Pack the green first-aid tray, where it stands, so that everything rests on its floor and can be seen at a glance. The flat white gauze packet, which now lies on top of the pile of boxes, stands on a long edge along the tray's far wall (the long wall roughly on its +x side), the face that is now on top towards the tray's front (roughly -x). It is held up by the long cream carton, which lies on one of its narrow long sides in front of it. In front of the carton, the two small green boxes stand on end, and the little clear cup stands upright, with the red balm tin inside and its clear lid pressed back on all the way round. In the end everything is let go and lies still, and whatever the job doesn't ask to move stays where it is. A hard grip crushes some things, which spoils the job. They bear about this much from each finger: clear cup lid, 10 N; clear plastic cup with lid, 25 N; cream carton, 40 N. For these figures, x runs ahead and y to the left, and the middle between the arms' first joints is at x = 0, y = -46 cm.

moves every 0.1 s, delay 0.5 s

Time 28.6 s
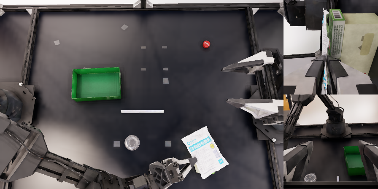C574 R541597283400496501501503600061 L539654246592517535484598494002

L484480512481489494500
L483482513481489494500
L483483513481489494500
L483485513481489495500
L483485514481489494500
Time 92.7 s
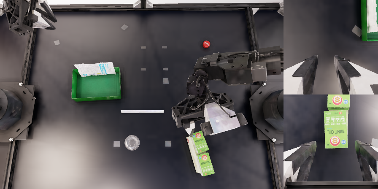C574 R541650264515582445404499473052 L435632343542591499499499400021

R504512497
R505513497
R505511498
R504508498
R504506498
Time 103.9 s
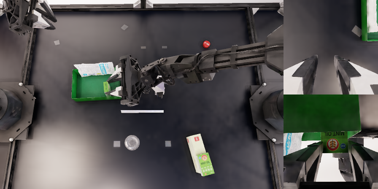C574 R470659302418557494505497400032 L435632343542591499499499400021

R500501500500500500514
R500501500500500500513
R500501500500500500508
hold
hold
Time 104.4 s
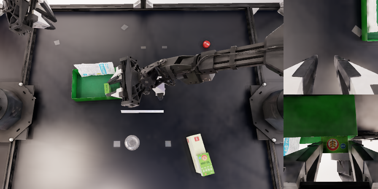C574 R471660301419558494506497400032 L435632343542591499499499400021

hold
R499491500
R500485500
R504474498499503500500
R508464495499506501500
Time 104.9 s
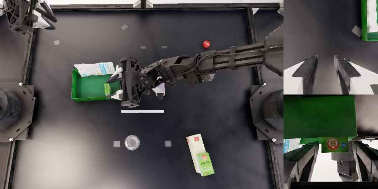C574 R471660301419558494505497400044 L435632343542591499499499400021

R518466486497511499508
R526475480495515497508
R531481476493517496500
R533484477492518495500
R523489487494513497500
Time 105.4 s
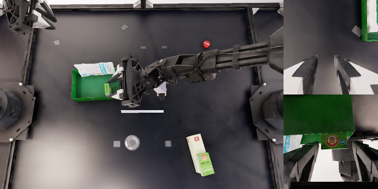C574 R472658301420560495502494400044 L435632343542591499499499400021

R523491487493513495500
R528491485492515493500
R522492487493512495500
R523494483491511494500
R527494482489513492500
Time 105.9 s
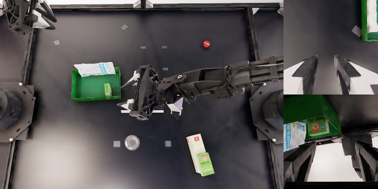C574 R483650291424564506480486403052 L435632343542591499499499400021

R532494480488515490500
R533495476487514489500
R532496478486513489500
R531496480485513488500
R530497481485512487500
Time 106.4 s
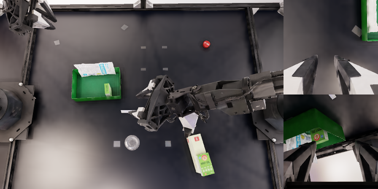C574 R494649285432573512461479410052 L435632343542591499499499400021

R530497480485512487500
R528497479485511487500
R526496479485510487500
R523496481485510487500
R522495481484509487500
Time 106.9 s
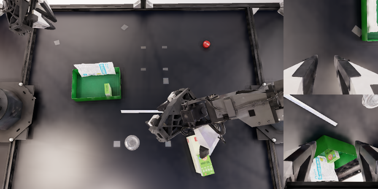C574 R508648276449585508440471426052 L435632343542591499499499400021

R521494481484509487500
R520494482484509486500
R519495484484509486500
R519496486484508486500
R517496486484508486500
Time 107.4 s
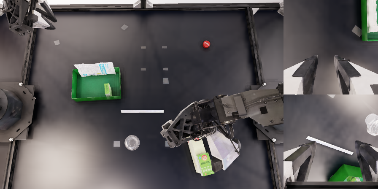C574 R522648267469595495423471443052 L435632343542591499499499400021

R518496485484508485500
R517499486485507484500
R516501488486507485500
R512502491489505488500
R510502493491505489500
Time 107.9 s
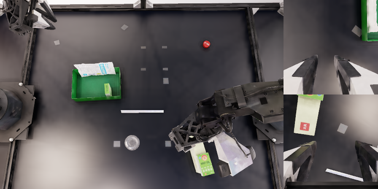C574 R531648259486596477413477457052 L435632343542591499499499400021

R510503493492504490500
R510503494492504490500
R509503495493504491500
R506503497494503493500
R507503496495503492500
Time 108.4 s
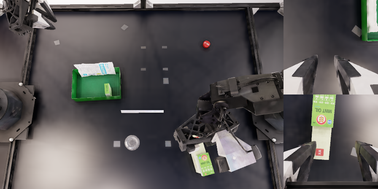C574 R538647253502590457406487470052 L435632343542591499499499400021

R507503496494503492500
R506503497495503493500
R504502499497502495500
R502502500498501497500
R502502500498501497500
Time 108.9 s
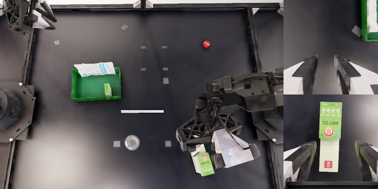C574 R542647250509585449404495474052 L435632343542591499499499400021

R502501500499501497500
R502501501499501497500
hold
hold
hold
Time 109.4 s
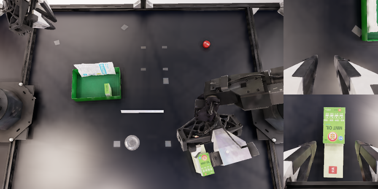C574 R543648249512583445403498476052 L435632343542591499499499400021

hold
hold
R499508497
R500515496
R501518495500501501500
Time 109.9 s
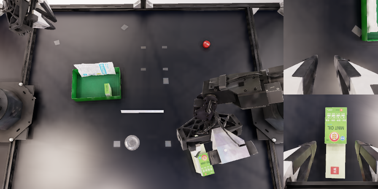C574 R544648250514582444403500476052 L435632343542591499499499400021

R502516495
R503513494
R503511495
R503509495
R503509496
R503509495
R503508496
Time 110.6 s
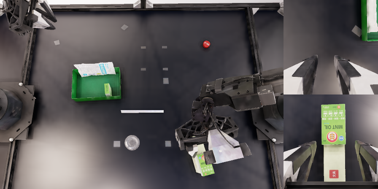C574 R543654249512582444402500479052 L435632343542591499499499400021

R503505496
R503503497
R502502498
R503502498
R502501498
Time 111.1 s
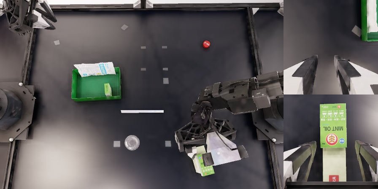C574 R543657248512582443402500480052 L435632343542591499499499400021

R503501498
R502501499
hold
hold
hold
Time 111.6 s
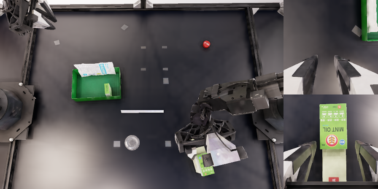C574 R544658247512582444402500479052 L435632343542591499499499400021

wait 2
R501499500500500500474
R500500500500500500474
R500500500500500500485
R499499500500500500492
R499499500500500500492
R500499500500500500492
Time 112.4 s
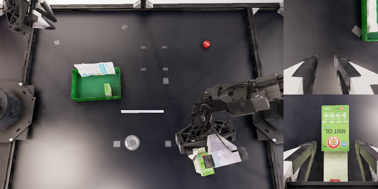C574 R544659247513582444402500478046 L435632343542591499499499400021

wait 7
R499492500501500501490
R498484501
R495479503505497507490
R491477505508495512490
R487479507510494516490
R485483509512494518490
R483485512513495518490
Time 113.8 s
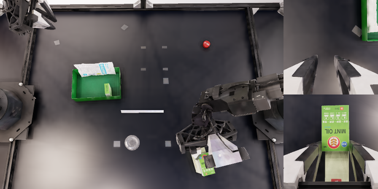C574 R545658247513582444402500478035 L435632343542591499499499400021

R481486512513495518490
R480487513513494518490
R479487513514494519490
R477487515514495519490
R476488516514495518490
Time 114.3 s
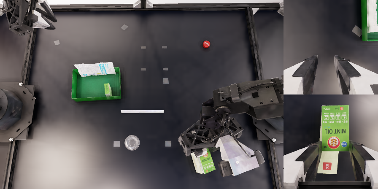C574 R542650250501590456406487470034 L435632343542591499499499400021

R476489517514494518490
R475488518514494518490
R474489517515494518490
R474491518515494517490
R474492519515493516490
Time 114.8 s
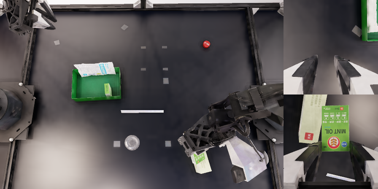C574 R534645256480595475415471457034 L435632343542591499499499400021

R474493521515493516490
R473494522516493516490
R472495523516493515490
R470496524516492514490
R469498526516491513490
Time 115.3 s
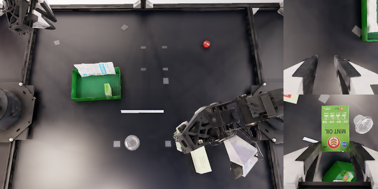C574 R524640264458590493428462441034 L435632343542591499499499400021

R468500528516490512490
R467501529517490512490
R466502529516489511490
R466503528516487510490
R475502521511490506490
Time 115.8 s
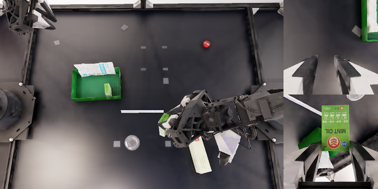C574 R513637272440580506444463426034 L435632343542591499499499400021

R473501520510489506490
R469502521511487506490
R473501520509490505490
R473503522509489504490
R471505521510487504490
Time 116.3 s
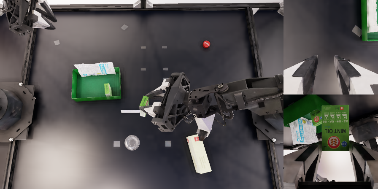C574 R499637285425565513463475411035 L435632343542591499499499400021

R474504520508488503490
R478506518507489502490
R481507515506489501490
R483506513506490501490
R486505512505492500490
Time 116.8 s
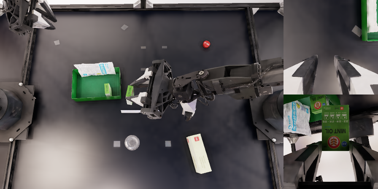C574 R490639292420559509477485404035 L435632343542591499499499400021

R488503510504493501490
R491502507503495501490
R492501506502496501490
R492501506502496500490
R492502507502495500490
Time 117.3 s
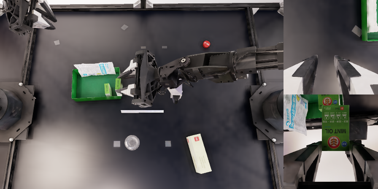C574 R481643299418557501495495400035 L435632343542591499499499400021

R493503508503495500490
R494502507502496500490
R495500505
R496498504
R497497504
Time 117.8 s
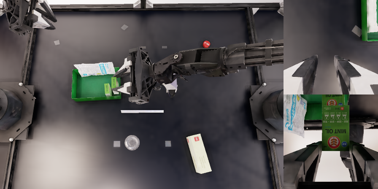C574 R478645301418558497502498400035 L435632343542591499499499400021

R498496503
R497496504
R498497504
R498497503
R499499502
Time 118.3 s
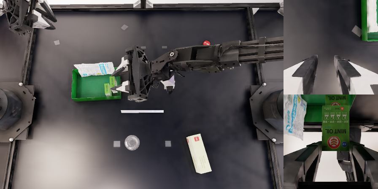C574 R476646302419558495506500400035 L435632343542591499499499400021

hold
hold
hold
hold
R500504499
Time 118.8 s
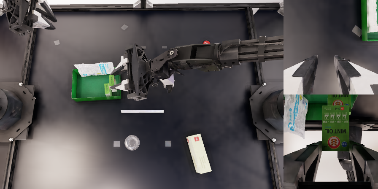C574 R476646303419558495506500400035 L435632343542591499499499400021

R500508498501501501490
R501513497
R503518496
R504523494498501498490
R504524493498500498490
R504517492
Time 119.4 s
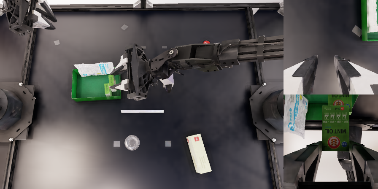C574 R475646303418557495506501400034 L435632343542591499499499400021

R504517491498500498490
R504515492
R505515492
R505512492
R505513492
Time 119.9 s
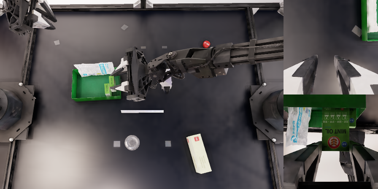C574 R475652304418557497505502400034 L435632343542591499499499400021

R504512492
R504513491
R504512492
R504509492
R504507493
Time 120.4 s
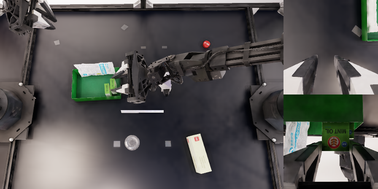C574 R475656304418557498504502400034 L435632343542591499499499400021

R505506493
R504505493
R504505493
R504505493
R503504493
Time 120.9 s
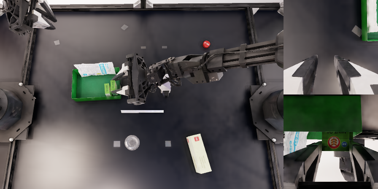C574 R475658303418557498504501400034 L435632343542591499499499400021

R502502496
R502501499
hold
hold
hold
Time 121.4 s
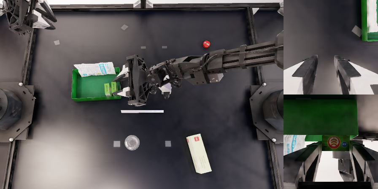C574 R476659302418558497505501400034 L435632343542591499499499400021

R500499501500500500514
R500500501500500500511
R500499501500500500507
hold
hold
hold
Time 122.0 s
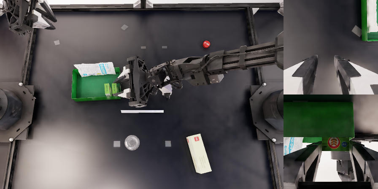C574 R476660301419558496505501400036 L435632343542591499499499400021

R499491500
R500484501
R503473498499503501500
R506464495499505501500
R516469486496510499507
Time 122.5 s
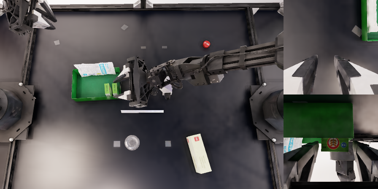C574 R476660301419558496506501400045 L435632343542591499499499400021

R524477478494513497507
R529484474491516495500
R531488474489517494500
R533491474488517493500
R533493476488517493500
